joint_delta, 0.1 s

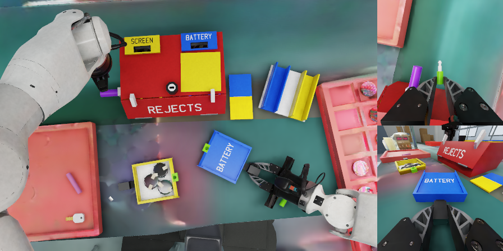R joints -7 -31 -70 -106 47 -37 -13, 252 -140 12, 37 78 -50, 90 -43 0, 22. L joints -14 -70 63 -60 119 -31 46, 526 280 88, 6 19 -98, 95 28 11, 13. Camera 301 -1 868, 9 5 -99, 0 -100 -5

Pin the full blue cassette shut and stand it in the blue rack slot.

R500500500500500500500485 L429544507450477578549487
